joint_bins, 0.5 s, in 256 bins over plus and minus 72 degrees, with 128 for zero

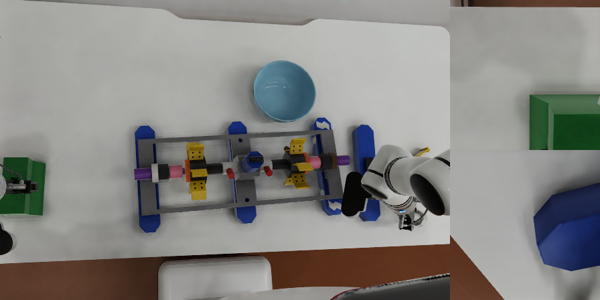R joints 81 122 -68 56 -30 37 -20, 192 -403 30, -19 -65 -74, 96 -28 0, 23. L joints -9 -85 -84 -60 -55 65 14, 277 472 50, 14 0 -99, 1 100 0, 46. Camera 153 197 892, 23 -17 -96, -5 -98 17

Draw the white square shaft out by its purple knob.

129 128 128 129 128 128 129 176 128 128 128 128 128 128 128 255
